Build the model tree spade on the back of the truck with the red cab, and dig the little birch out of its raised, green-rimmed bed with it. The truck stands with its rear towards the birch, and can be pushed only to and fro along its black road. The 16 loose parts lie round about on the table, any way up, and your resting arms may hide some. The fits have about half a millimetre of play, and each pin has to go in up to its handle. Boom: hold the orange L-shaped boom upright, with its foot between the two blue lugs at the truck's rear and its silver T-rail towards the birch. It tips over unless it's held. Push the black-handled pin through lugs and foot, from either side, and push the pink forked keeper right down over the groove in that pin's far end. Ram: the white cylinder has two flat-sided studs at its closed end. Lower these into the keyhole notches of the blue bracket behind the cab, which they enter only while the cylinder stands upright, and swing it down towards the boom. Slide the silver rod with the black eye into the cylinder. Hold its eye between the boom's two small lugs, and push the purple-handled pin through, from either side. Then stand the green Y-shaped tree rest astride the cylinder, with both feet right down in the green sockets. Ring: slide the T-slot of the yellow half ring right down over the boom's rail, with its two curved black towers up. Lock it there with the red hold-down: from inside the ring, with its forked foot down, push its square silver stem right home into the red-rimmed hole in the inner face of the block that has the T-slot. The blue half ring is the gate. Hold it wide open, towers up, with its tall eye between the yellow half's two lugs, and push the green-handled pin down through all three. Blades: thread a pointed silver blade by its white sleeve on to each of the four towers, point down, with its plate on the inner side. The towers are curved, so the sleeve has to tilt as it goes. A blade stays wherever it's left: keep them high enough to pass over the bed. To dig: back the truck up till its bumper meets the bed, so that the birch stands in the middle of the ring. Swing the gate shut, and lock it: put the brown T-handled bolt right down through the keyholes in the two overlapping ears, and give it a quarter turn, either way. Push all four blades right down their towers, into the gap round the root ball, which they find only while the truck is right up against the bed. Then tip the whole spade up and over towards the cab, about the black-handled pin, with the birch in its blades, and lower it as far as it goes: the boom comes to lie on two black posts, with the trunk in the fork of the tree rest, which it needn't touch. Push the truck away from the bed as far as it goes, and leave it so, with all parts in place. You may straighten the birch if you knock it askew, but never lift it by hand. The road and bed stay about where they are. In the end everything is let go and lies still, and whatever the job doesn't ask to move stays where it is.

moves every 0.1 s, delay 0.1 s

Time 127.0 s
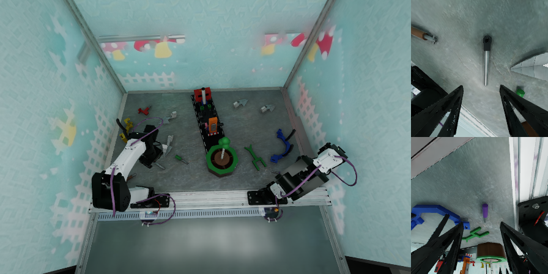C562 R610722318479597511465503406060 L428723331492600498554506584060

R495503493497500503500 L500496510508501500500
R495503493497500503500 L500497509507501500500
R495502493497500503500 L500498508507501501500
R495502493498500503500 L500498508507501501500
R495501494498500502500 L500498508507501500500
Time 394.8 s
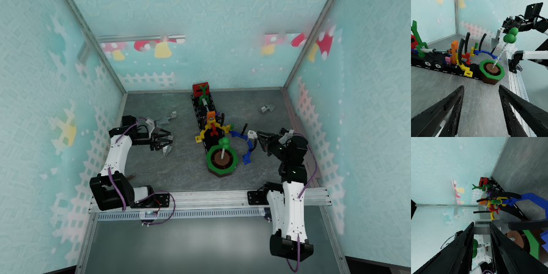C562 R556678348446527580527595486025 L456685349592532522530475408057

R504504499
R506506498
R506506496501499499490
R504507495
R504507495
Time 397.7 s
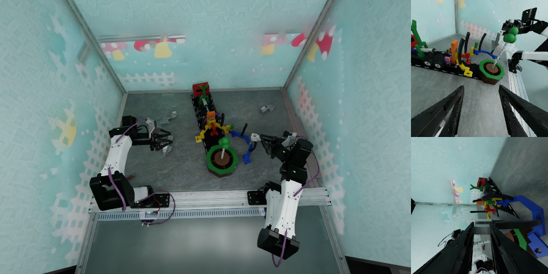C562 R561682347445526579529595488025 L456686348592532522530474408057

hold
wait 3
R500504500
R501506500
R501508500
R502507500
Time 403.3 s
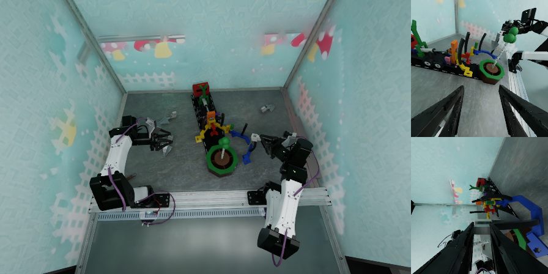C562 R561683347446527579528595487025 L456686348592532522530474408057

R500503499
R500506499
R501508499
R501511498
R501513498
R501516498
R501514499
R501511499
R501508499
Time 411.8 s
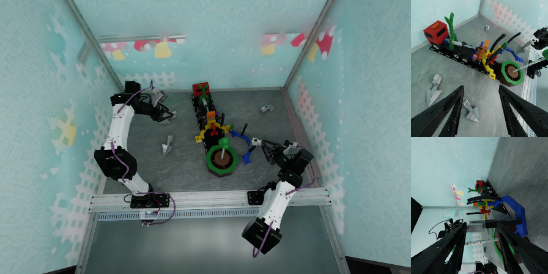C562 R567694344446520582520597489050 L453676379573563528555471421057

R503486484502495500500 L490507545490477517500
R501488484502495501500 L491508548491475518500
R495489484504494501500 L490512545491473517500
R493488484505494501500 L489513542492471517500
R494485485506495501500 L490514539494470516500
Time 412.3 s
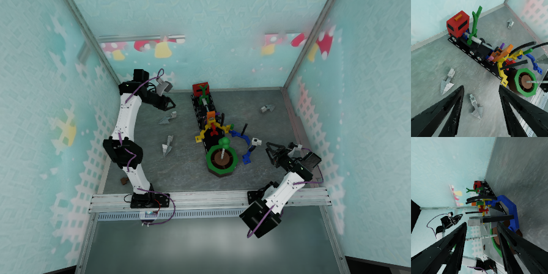C562 R571694340447524581521597486050 L453677394554577535575475438057

R495482487506496501500 L490514538496469516500
R502486490508497494500 L490514536497469515500
R508489493509498487500 L490514536499468514500
R516493496510497479500 L490515533500468514500
R520498498507495474500 L490516530501467514500
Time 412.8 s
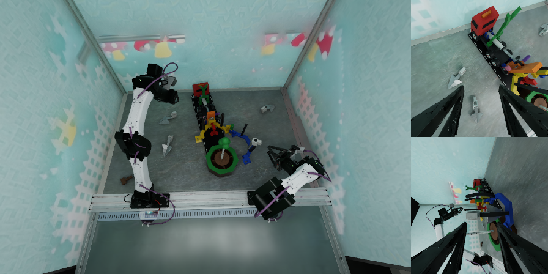C562 R573695337446524580526596489050 L455682405530585543592485465057

R521501501505490473500 L491517528503467513500
R521504504502487473500 L491517527505467513500
R522506512501483474500 L492519524506467513500
R522509519499481474500 L492518526509467514500
R521511529500482476500 L492517525511470514500
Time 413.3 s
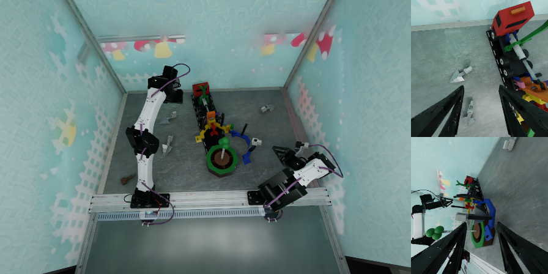C562 R581697338445538574553585496050 L457691410504589545600498495057

R523513536500485478500 L491514522512472513500
R524513539501489482500 L490511520512475512500
R524512544503492483505 L488515516511477512500
R523512546504494485505 L489522514510479513500
R521512548505495486500 L489525511509480514500
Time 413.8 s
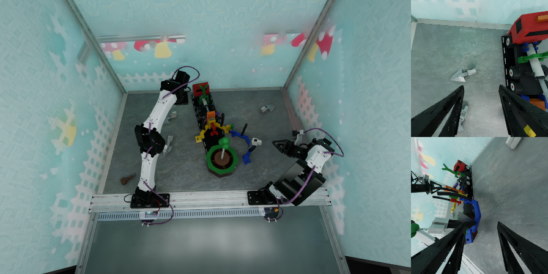C562 R586705350440552562569572507053 L458697413482586548598509520057

R519505539505497489500 L490518511509484512500
R519504541508498488500 L490516510509485512500
R518505543509498487500 L488517508509486512500
R516507549511497486500 L487520506508486513500
R514504542510497489500 L488518506507489511500
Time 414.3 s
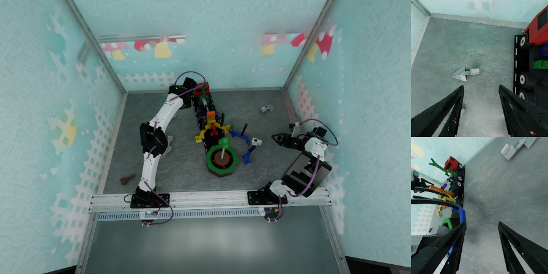C562 R590711361444556560577563514054 L458704412469582547593517532057

R516503544512498488500 L488516507507490511500
R516502547514497487500 L486515507508491511500
R515503552516496485500 L486516506507491511500
R515504556518496483506 L487516506506493510500
R515503557520496482506 L488510508507494508500
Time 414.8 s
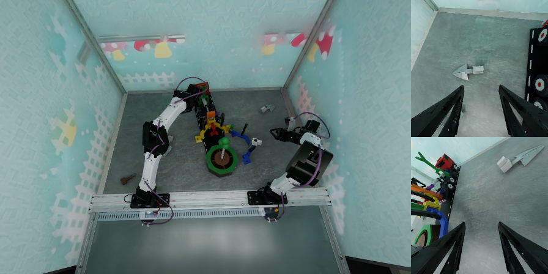C562 R593719376448557563583550524055 L456713410458579544588525540057

R515497549519497484500 L489506510507495507500
R514495551521496482500 L490503509507496507500
R513493553523496481500 L491498509507496506500
R511492556526495478500 L490498508506496506500
R509492556527494477500 L491497508506496506500
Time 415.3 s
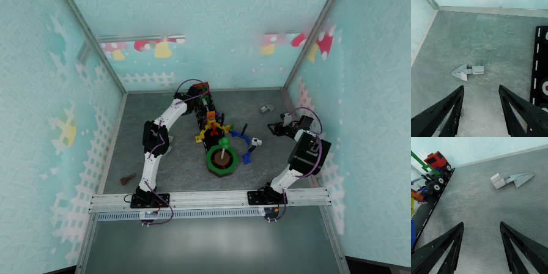C562 R596724391454554570589530535060 L455716411456578545587526541057

R509488554528494476500 L491497507506497506500
R509484551528494476500 L490496508506497506500
R508481541524496481500 L491497507505497506500
R506479536522496482500 L491494507505497506500
R504480533520497484500 L491494507506497506500
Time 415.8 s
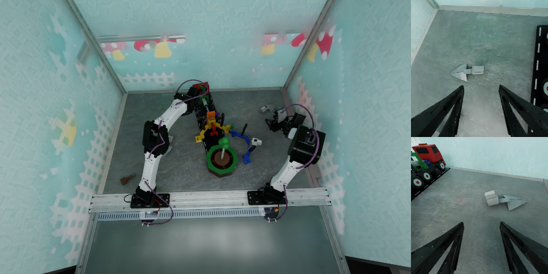C562 R596727405459546579589503545060 L455717411456578545587526541057

R503482530518497486500 L491494507506497506500
R501484528516497487500 L491494507505497506500
R502485525514498489500 L491494507505497506500
R502484524514498489500 L490494507505497506500
R502484521512498491500 L491493507505497506500
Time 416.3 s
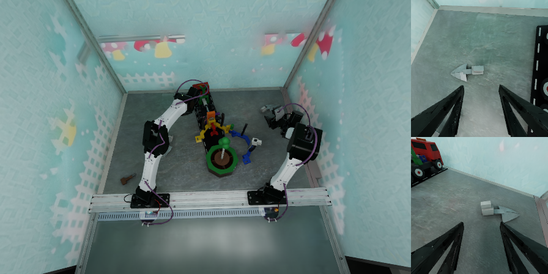C562 R596726411462540583588487547060 L455717411456578545587525541057

R501486520511498492500 L491493507505497506500
R501488520510499493500 L490493507505497506500
R500488519509499494500 L491493507505497506500
R501489516507499495500 L491493507505497506500
R502488514507499495500 L491493507505497506500
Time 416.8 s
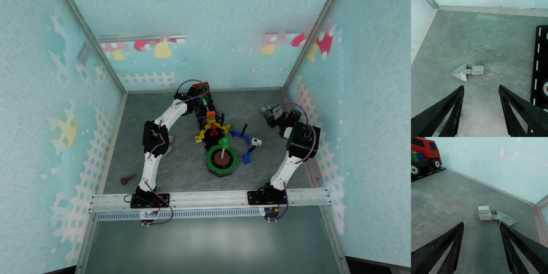C562 R596726414463537585586480547060 L455717411456578545587525541057

R503486513506499496500 L490493507505497506500
R503487512506499496500 L490493507505497506500
R503488511505500496500 L491494507505497506500
R502489510505500497500 L492494506505497505500
R502490510505500497500 L493495506505497505500
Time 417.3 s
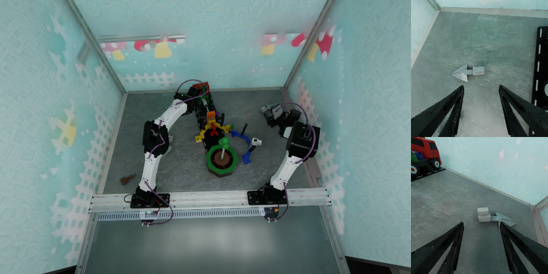C562 R595725415463536585586478547060 L455717411455577545587526542057

R501489510505499497500 L493495506504497505500
R501490510505499497500 L493495506504497505500
R501490510505499497500 L493495506504497504500
R501490510505499497500 L494495506504497504500
R501490509504499497500 L494496506504498504500
R501490509504499497500 L494496506504498504500
R501490509504499497500 L494496506504498504500
R501491509504499497500 L494496506504498504500
R501491509504499498500 L494496506504498504500
R501492509504499498500 L494496506504498504500
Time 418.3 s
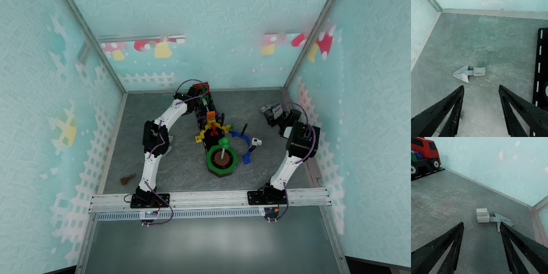C562 R596725415463536586586477546060 L454716411454576546586527543057

R501494507503499498500 L495497505503498503500
R500494507503499498500 L497499503
R500493507503499498500 L498500502
R500493507503499498500 L499501502
R500493507503500498500 L499501502
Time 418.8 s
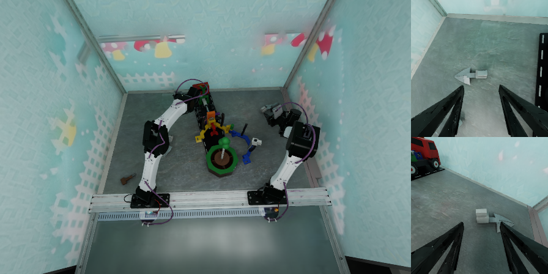C562 R596724416463536586586477546060 L453715412451574547585528544057

R501493507503500498500 L499501502
R501493507503500499500 L499501502
R501493507503499499500 L499500502
R501493506503499499500 L499500502
R501493506503499499500
R501493506503500499500 L499501502
R501493506503500499500
R501493506503500499500
R501493506503499499500
R501493506503499499500
R501493506503499499500
R500495505
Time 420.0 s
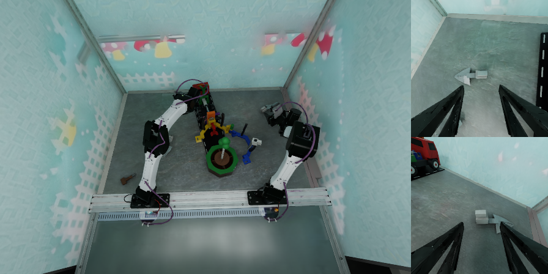C562 R596724416463535586585476546060 L453716412451573547585529545057

R500495504 L500498501
R500496504 L500498501
R500496503
R500496503
R500497503
R499497502
R499497502
R499497502
R499497502
R499497502
R499497502
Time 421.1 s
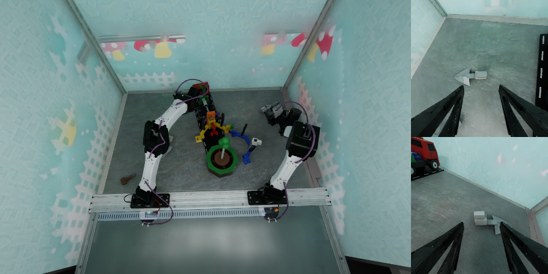C562 R596723417464534587585475546060 L453715413451573547585528545057

R499498502
R499498501
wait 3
R496506506 L497508503
R494514511 L493517507
R492519515500499500492 L490525510499500500494
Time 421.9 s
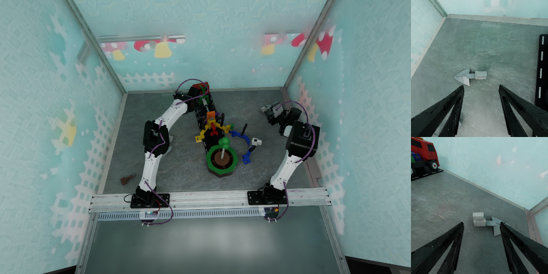C562 R596723418463534587585474546060 L453715413451573548585527545057

R492520514499500500492 L487532509498500501494
R496513511500501500494 L487532506496500501500
R500505511 L489529504496501501500
R501502511 L492523503497502501500
R502502509 L495519501497502500500
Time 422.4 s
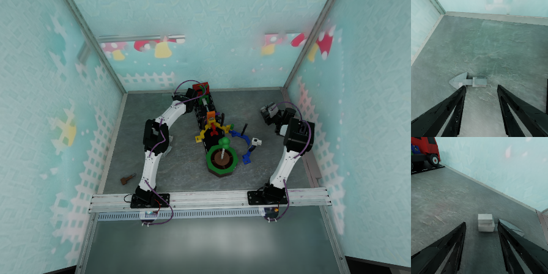C562 R592730422461534585583474549052 L450722417450572548584526548052

R501503508 L494519501497502500500
R501504508 L494517501497502500500
R501503509 L493519501496502500500
R500503509 L493520500495502501500
R500503508 L494521500495502500500
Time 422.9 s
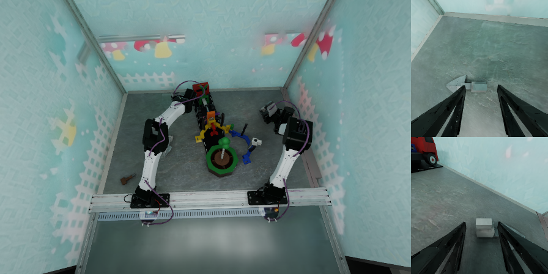C562 R591731425461533586583473549052 L448724419450571549584526548052

R501503507 L495519499495502500500
R503502505499503501500 L497516498496502500500
R503502503499503501500 L498513497496502500500
R503501501499503501500 L499513496496502500500
R503501501 L499513495495502500500
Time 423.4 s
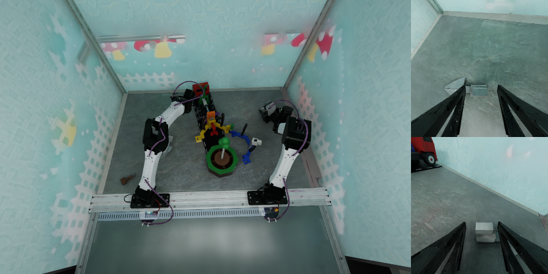C562 R591731427461533586583473549052 L447726420450571549584526548052

R503501501 L499513495495502500500
R503501501 L499513495495502500500
R503501501 L499513495495502500500
R503501501 L499512495495502500500
R502501500 L499512495496502500500
L499510495496502499500
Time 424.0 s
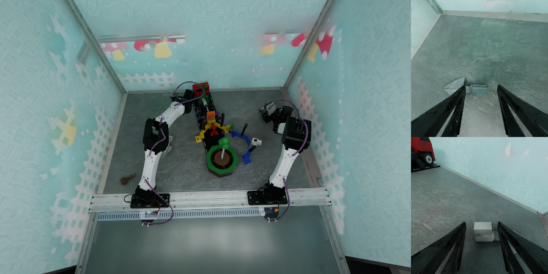C562 R591731427462534586584474547052 L447727420450571549584527547052

L499508496497502499500
L500504498
L500503499
L501502499
L501502499
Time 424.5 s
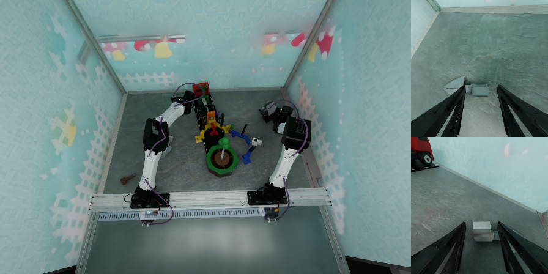C562 R592731428463534587585474546052 L446729419450572548584529546052

L501502498
L501502498
L501502498
L501502498
L501502498
L501501498
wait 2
R500501500500500500460 L500500499500500499460
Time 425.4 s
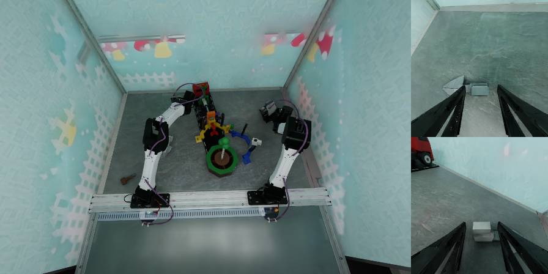C562 R592731428463534587585474546052 L447729419450573547584529545052

R500501500500500500460 L500499499500500499460
R500501500500500500462 L500499499500500499462
R500501500500500500476 L500499500500500499475
R500501499500500500476 L500499500500500499475
R500501500500500500476 L500499500500500499475
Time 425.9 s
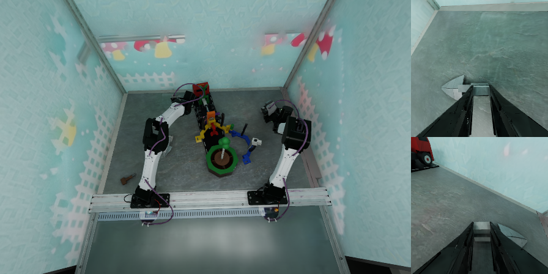C562 R592731428463533587585474546025 L447729419450573547584529545026

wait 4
R499489500 L502486500
R498477501499499501490 L503473500500500498490
R487461505497497506490 L515455501500502492490
R476444509495494511490 L526439502501504486490
R464429511493491516490 L537434498501506480490
R469437508496492513490 L529455493499505485490
R466437503495491515490 L531463486497505483490
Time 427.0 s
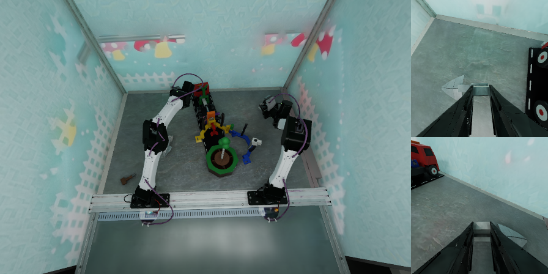C562 R586722431457535583585483551025 L452713422462577551589515543026

R464441497491491517490 L537466480497507481490
R457437496488490521490 L546455480499508476490
R450426492488489522490 L551449479501509473490
R461436490492491517490 L540454482502507479490
R463436486491491517490 L538451481503507478490
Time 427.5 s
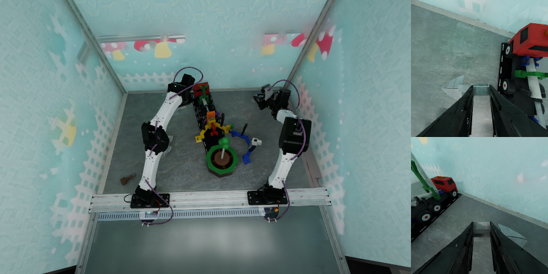C562 R572706432443533575581505559025 L464704419485585551593495535026

R465439482489491518490 L538447479503508477490
R460435479486490520490 L544439477504509473490
R459432476487490519490 L548429475506511471490
R467442478491492514490 L538439478506508477490
R471445477492492513490 L538439477505509477490
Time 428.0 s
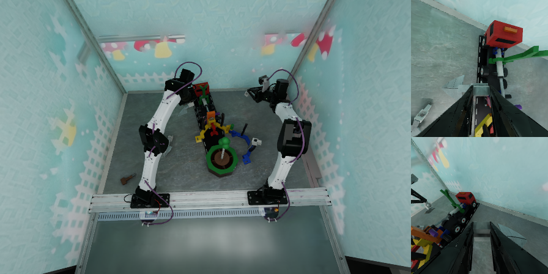C562 R558690429431531565572529563025 L476693414511586550592472527026

R478454478492494511490 L536443477505509477490
R479457479492494510490 L538442475504511475490
R482459480495494508490 L534449476504510478490
R484460481497494507490 L536446475505511477490
R488462482499495506490 L537445475506512477490
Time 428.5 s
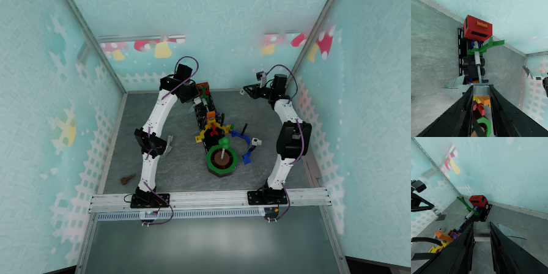C562 R551683425425530559565543562025 L485680408534580550585452519026

R491465484500496505490 L533450478506511479490
R492466485501496504490 L534446476506513478490
R491466486502496503490 L535444474506514476490
R492466487503496503490 L531450477506513479490
R492465487503496503490 L531448472507515477490
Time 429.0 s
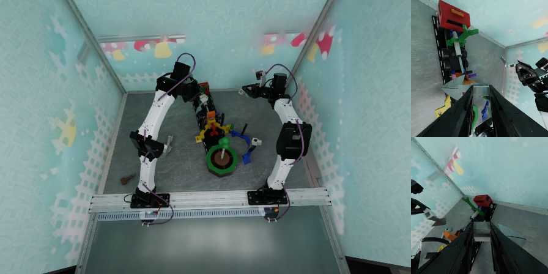C562 R549681423423529556563549561025 L492671403552572546577437511026

R492464486503496503490 L532445468508517475490
R494465487503497502490 L532446463508519473490
R494466487504497502490 L531444460510521471490
R495468488504497501490 L527455459511522471490
R496469488505497501490 L522467457511523471490
